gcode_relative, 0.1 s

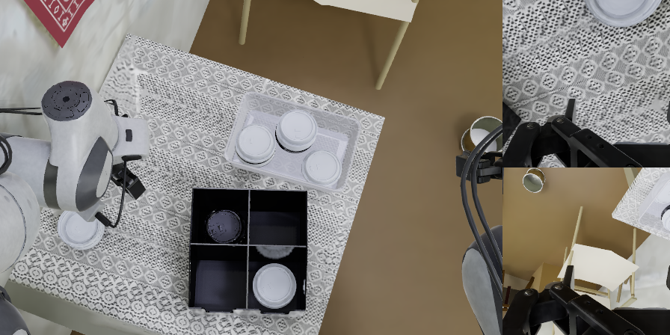R 351 -356 392, 48 0 -88, -3 100 -2, 88. L 445 240 91, -1 0 -100, 70 71 0, 87. Camera 76 5 1221, 31 -2 -95, -5 -100 0

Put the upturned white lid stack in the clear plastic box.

T2 G91 G1 X-7.6 Y9.0 Z-0.4 A-0.1 B0.0 C0.9 S87.6
